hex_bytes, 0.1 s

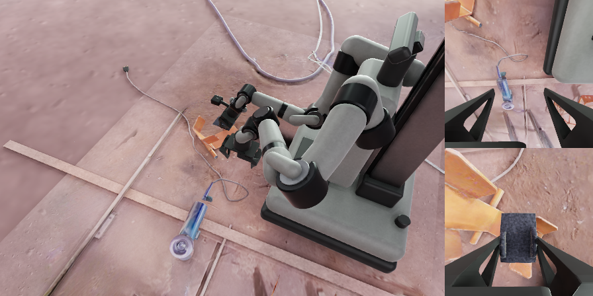R 8 1043 969, -37 91 20, 49 1 87, 61. L 59 860 616, -2 100 1, 90 3 -44, 89. Camera 1145, 0 79 62, 100 0 0

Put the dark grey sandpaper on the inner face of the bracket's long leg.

80C7E280380E7FB802662800800800800800800018
